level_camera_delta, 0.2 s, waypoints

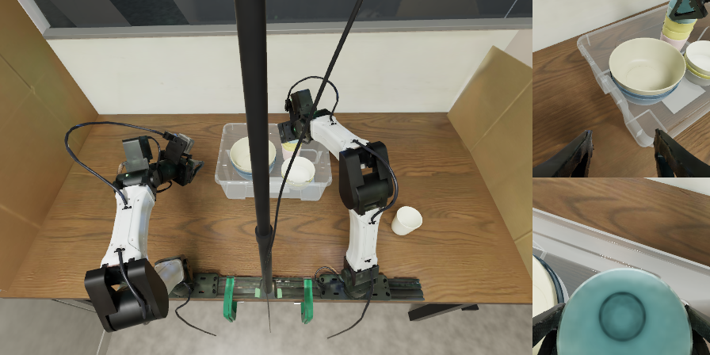R 80 722 691, -18 78 60, 95 0 30, 78. L -227 642 501, 48 52 70, 83 -1 -56, 45. Camera 882, -2 83 56, 100 2 0

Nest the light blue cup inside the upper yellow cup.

R500498500500500500515 L500500500500500500501
